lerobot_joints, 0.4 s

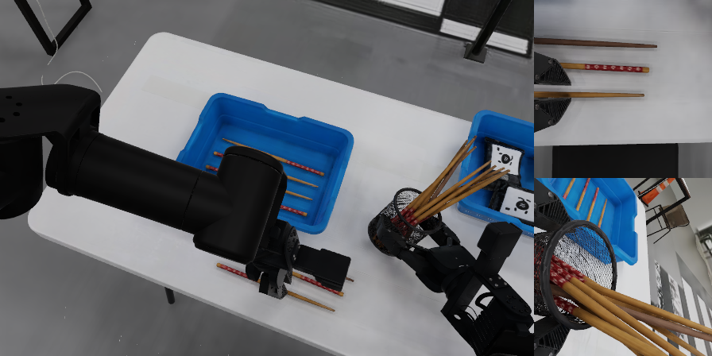R joints -3 -17 11 -106 -29 42 20, 515 -55 94, 64 66 -41, 55 -75 -36, 86. L joints -77 41 -102 -120 52 68 -13, 332 97 31, 1 -17 -98, -100 -4 0, 17. Camera 136 43 835, 42 18 -89, 40 -92 0
{"right_j1.pos": -3.2, "right_j2.pos": -16.9, "right_j3.pos": 10.7, "right_j4.pos": -105.9, "right_j5.pos": -29.2, "right_j6.pos": 41.6, "right_j7.pos": 19.8, "right_grip.pos": 81, "left_j1.pos": -77.2, "left_j2.pos": 40.7, "left_j3.pos": -101.9, "left_j4.pos": -119.7, "left_j5.pos": 52.4, "left_j6.pos": 67.7, "left_j7.pos": -13.1, "left_grip.pos": 16}

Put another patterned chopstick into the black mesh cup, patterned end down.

{"right_j1.pos": -3.2, "right_j2.pos": -16.9, "right_j3.pos": 10.7, "right_j4.pos": -105.9, "right_j5.pos": -29.2, "right_j6.pos": 41.6, "right_j7.pos": 19.8, "right_grip.pos": 42, "left_j1.pos": -76.0, "left_j2.pos": 39.8, "left_j3.pos": -103.0, "left_j4.pos": -118.2, "left_j5.pos": 51.1, "left_j6.pos": 66.4, "left_j7.pos": -12.9, "left_grip.pos": 0}
